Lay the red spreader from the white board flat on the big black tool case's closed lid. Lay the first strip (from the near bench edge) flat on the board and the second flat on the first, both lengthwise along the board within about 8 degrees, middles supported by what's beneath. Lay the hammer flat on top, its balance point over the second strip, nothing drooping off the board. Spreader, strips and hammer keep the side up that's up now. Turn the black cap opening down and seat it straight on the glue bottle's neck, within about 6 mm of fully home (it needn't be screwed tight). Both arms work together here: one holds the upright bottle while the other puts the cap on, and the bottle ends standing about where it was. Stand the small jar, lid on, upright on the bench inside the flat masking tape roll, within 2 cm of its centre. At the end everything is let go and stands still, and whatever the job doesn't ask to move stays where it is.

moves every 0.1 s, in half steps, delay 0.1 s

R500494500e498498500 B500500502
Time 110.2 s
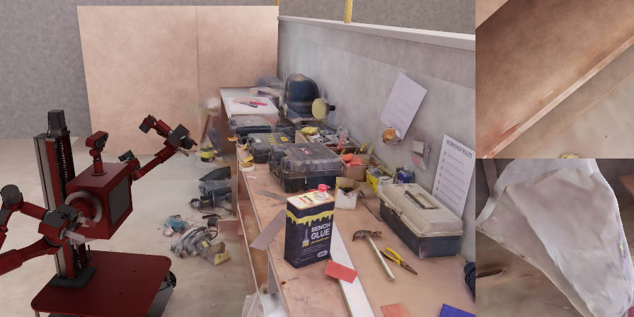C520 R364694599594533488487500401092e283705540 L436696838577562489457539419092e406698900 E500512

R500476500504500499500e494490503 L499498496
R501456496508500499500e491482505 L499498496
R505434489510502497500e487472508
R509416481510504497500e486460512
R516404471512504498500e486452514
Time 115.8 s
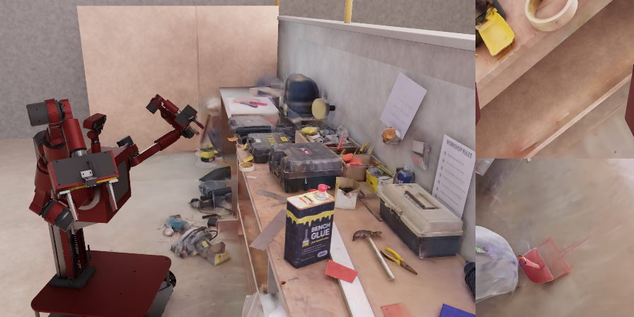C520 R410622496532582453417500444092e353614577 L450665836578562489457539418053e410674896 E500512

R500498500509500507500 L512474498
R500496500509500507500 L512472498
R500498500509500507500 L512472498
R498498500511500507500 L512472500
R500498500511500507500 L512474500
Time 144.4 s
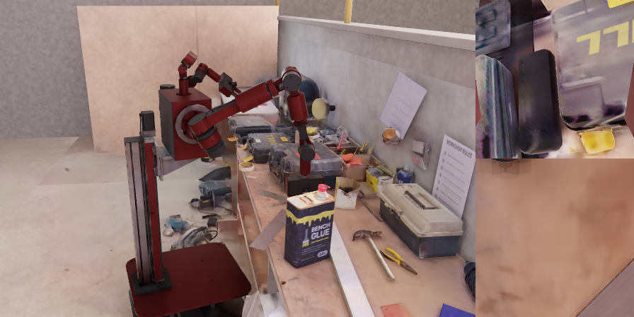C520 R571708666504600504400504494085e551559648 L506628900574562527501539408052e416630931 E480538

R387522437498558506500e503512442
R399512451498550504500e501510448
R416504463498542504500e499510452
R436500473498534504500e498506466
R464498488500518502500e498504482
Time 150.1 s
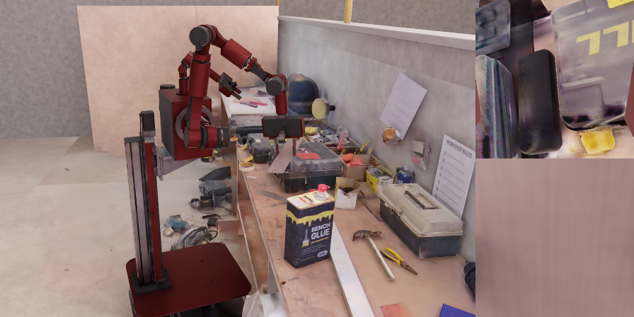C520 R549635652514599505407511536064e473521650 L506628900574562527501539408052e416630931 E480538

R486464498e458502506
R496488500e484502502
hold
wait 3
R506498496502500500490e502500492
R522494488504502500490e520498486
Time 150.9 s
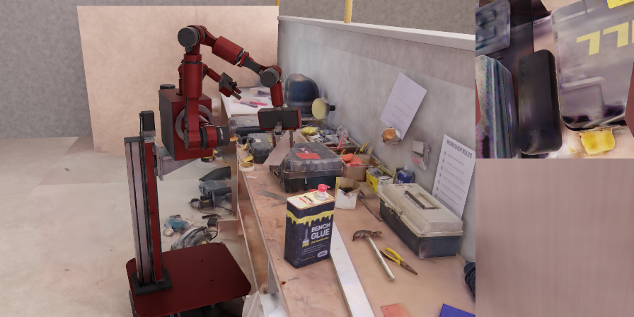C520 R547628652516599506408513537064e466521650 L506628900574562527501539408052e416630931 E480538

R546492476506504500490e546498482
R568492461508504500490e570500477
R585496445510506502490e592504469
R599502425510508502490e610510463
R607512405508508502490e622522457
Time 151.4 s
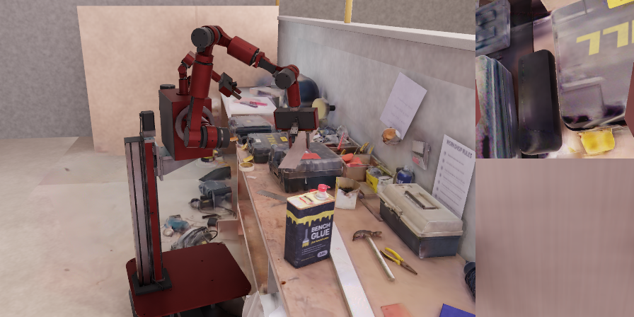C520 R565626641517598512409510541064e482522644 L506628900574562527501539408052e416630931 E480538

R609524383506510502490e631534451
R607536363502510502490e635548445
R596546347498508502490e631560443
R582554333494506502490e625574441
R566562327492504504490e615584437
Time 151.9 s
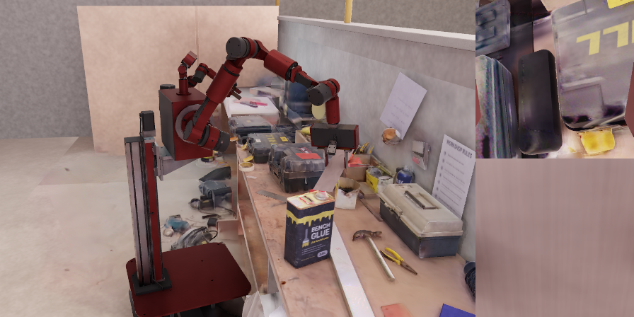C520 R595635600517598511413509548064e518536629 L506628900574562527501539408052e416630931 E480538

R548564326488500506490e603592437
R530562330484498506490e585594439
R514560342482496508490e569592441
R500556356482492510490e553588443
R491548376484490510490e539582448
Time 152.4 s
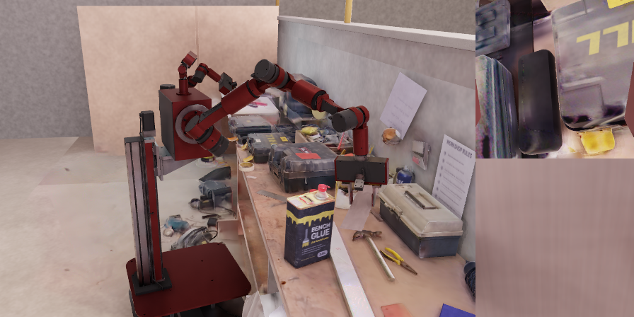C520 R603650560512599498411511544064e539557615 L506628900574562527501539408052e416630931 E480538

R489540398486490510490e528570456
R487532422490490508490e518558464
R487522444492492506490e510540474
R490512468494496504490e504522484
R496504490e502510494
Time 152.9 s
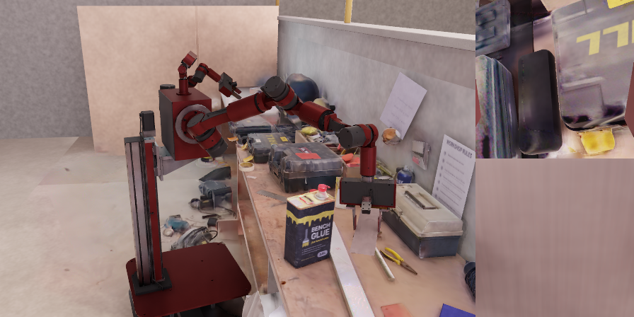C520 R600658538505599489407509535064e545573605 L506628900574562527501539408052e416630931 E480538

hold
hold
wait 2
R504516504502496502490e506514496
R512558510504488504490e518540494
R514608516508478506490e530566492
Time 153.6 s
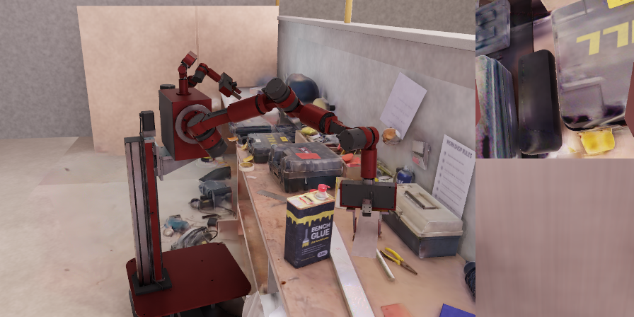C520 R601661538504599489405508532064e546577604 L506628900574562527501539408052e416630931 E480538

R508642516510474508490e536590488
R494658510510474508490e530602484
R480656502508474506490e522600482
R470638494508478504490e512590482
R468604488506486502490e504572480
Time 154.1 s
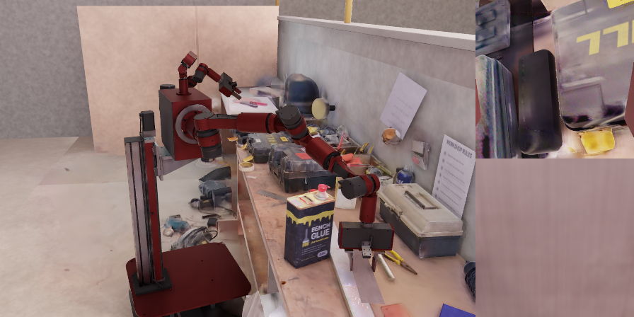C520 R600699541501600499400501507064e554599601 L506628900574562527501539408052e416630931 E480538

R476562488502492502490e500542488
R488522494e500516496
R496504498
hold
hold
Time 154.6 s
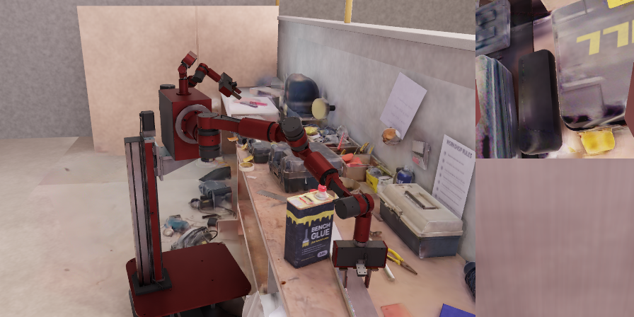C520 R597710539500600501400500502064e554608598 L506628900574562527501539408052e416630931 E480538

hold
R500508500
R500518500
R500520500
R500520498
R500512498
R498508500
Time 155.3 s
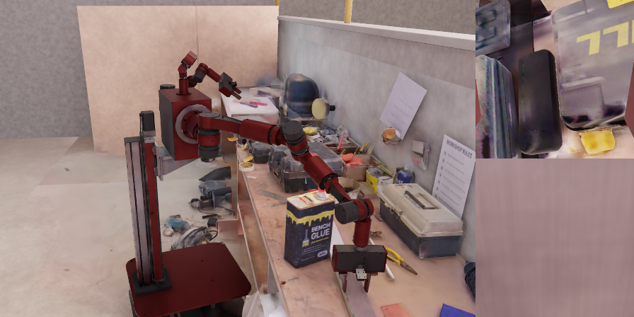C520 R597714539500600501400500501064e554611598 L506628900574562527501539408052e416630931 E480538

R500508500
R500504500500502500515
R500502500500502500515
hold
hold
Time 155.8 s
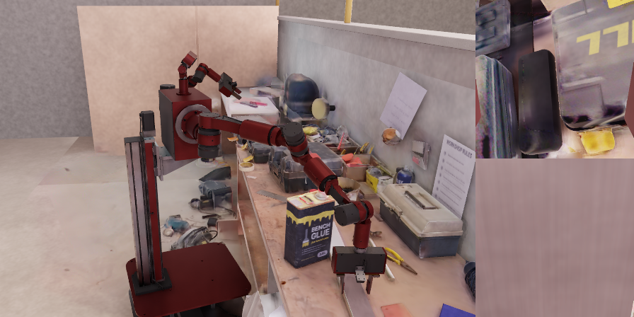C520 R597716539500600500400500502079e554612598 L506628900574562527501539408052e416630931 E480538

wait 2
R500490502
R498482500
R500478500
R502478500
R502482500
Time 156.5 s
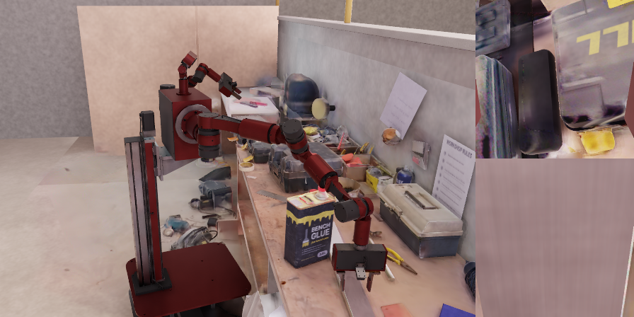C520 R597712538500600500400500502079e554609598 L506628900574562527501539408052e416630931 E480538

R500486500
R500486500
R500486502
R500492502
hold
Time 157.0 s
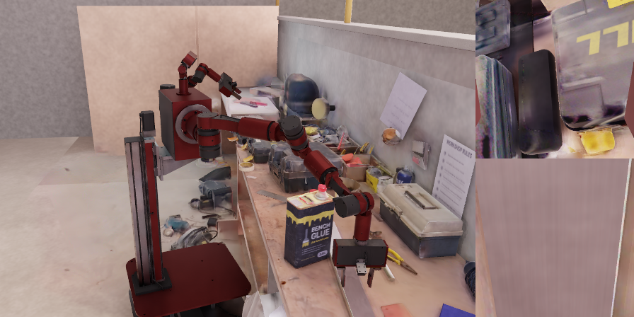C520 R597708539500600500400500503079e554606599 L506628900574562527501539408052e416630931 E480538

hold
hold
R512498518502498498500e504494508
R541492568508494496500e516478530
R579482639514490492500e527456560
R602466707520484490500e533430592
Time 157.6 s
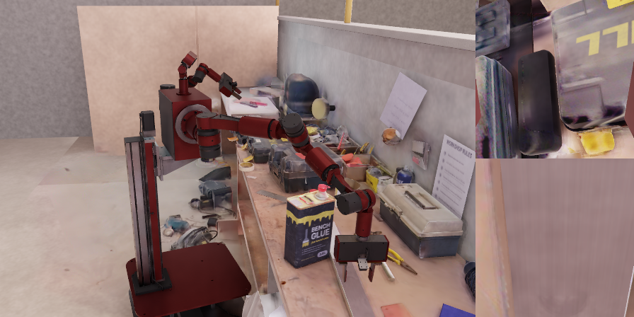C520 R605707554503600506400503499079e556600606 L506628900574562527501539408052e416630931 E480538

R608444769524476490500e529408616
R591416817524468490500e513386634
R546442690512478494500e501428582
R522428704512474496500e487422584
R495388812516456496500e462378629
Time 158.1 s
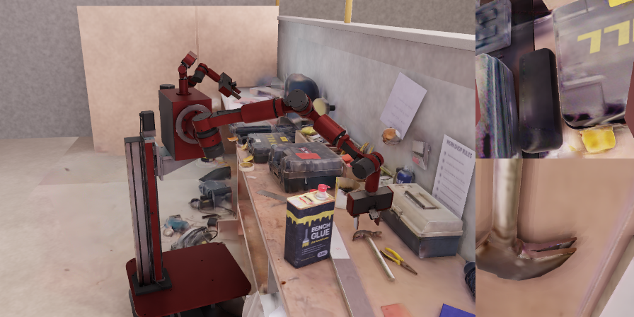C520 R623692614505597523403511479079e560580631 L506628901573562527501539408052e415630931 E480538

R494420704508470494500e469418586
R462422690504468496500e453420584
R408392767502450496500e418388619
R375386771498442492500e391382625
R360412711492448492500e387406605
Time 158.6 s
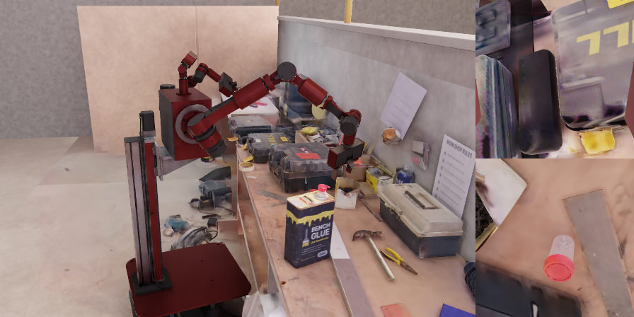C520 R610666682498595530419516444079e546554658 L506628901574562527501539408052e416629931 E480538

R366438655488456494500e397430585
R395462601488466494500e419454561
R437482553494480496500e450474535
R478494518498494498500e482492512
R496498502
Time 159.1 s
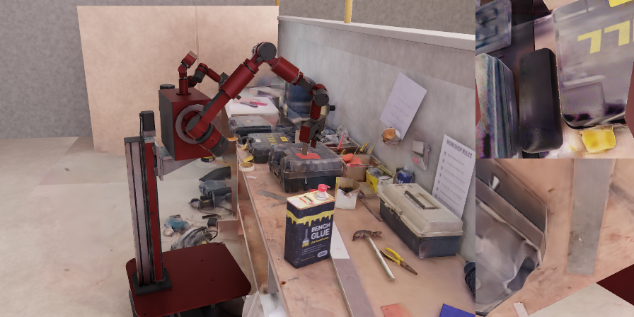C520 R583654713494597522442514420079e525539677 L505628901573562527501539408052e415629931 E480538

hold
hold
hold
R502518504e508508508
R502562508494502500500e524524528
R498616512488504498500e539548551
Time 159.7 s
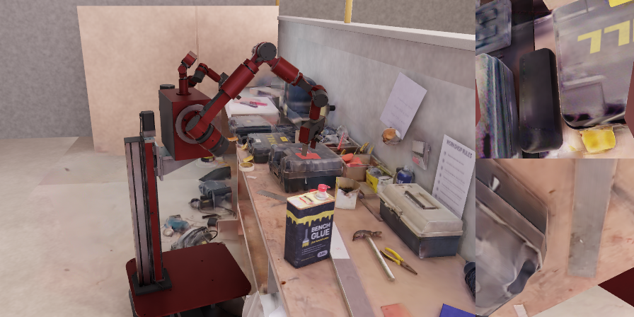C520 R584657714495598521441514420079e526541679 L506628901573562527501539408052e415629931 E480538

R488656512484504498500e549566565
R472674506482504498500e551580573
R458674498482504496500e543586573
R452654491482502496500e535584564
R454618487486502498500e525570550
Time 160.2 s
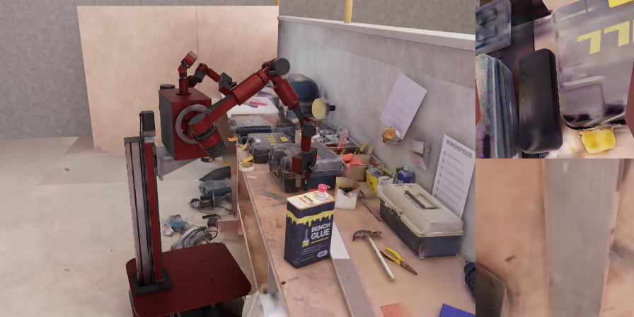C520 R576703714500600504438503422079e537559695 L506628901573562527501539408052e415629931 E480538

R470570490492500500500e514544530
R488526496e506518512
R498506500
hold
hold
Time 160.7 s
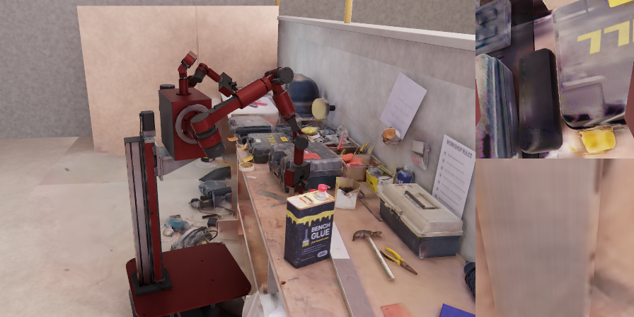C520 R572712713499600500438500422079e541568701 L506628901573562527501539408052e415629931 E480538

hold
R502516504e508512502
R506546508500498500500e522538506
R504552506e524544506
R500526502e512522502
R498506500
hold
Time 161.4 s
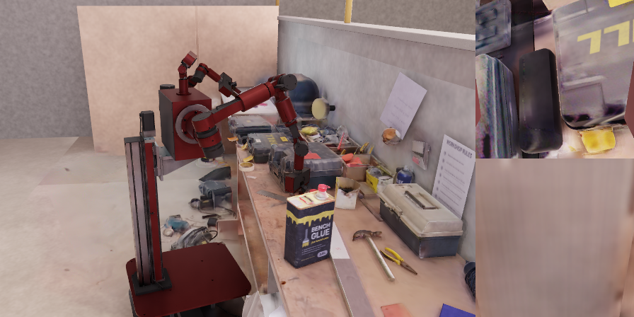C520 R573720714499600500439500421079e544574702 L506628901573562527501539408052e415629931 E480538

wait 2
R500502500
R500506500
R500506500
R500506500
R500504500500500500466
R500502500500500500466
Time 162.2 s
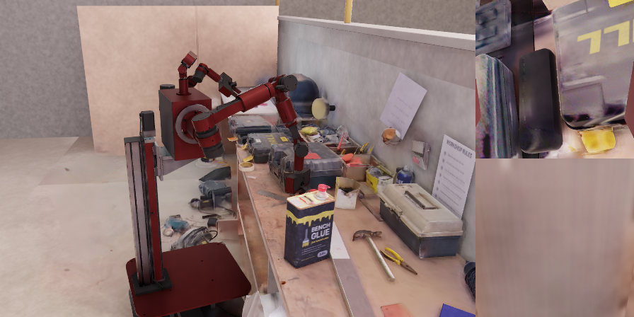C520 R573721714499600500439500421068e545575702 L506628901573562527501539408052e415629931 E480538

R500500500500500500489
R500500500500500500489
R500500500500500500489
R498490498
R496480496
R498476496
